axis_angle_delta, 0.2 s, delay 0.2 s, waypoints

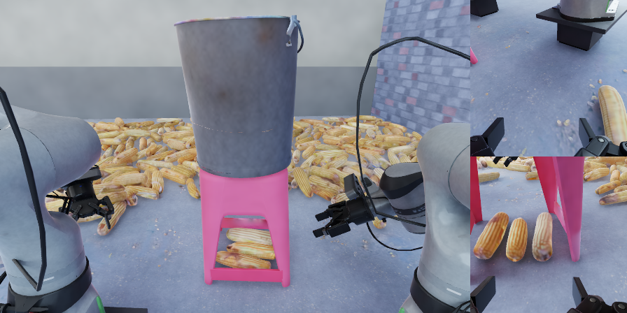R 422 -204 102, 21 82 -53, 97 -25 0, 88. L 355 454 100, -66 -50 -56, -59 81 -2, 88. Camera -415 4 617, 94 4 -33, 4 -100 0

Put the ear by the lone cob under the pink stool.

right position: 0.1 0.1 0.0; rotation: -0.72 -0.47 -0.52 0.2
left position: -2.5 11.4 -1.0; rotation: 0.01 0.28 -0.96 6.9; gripper: 8.8
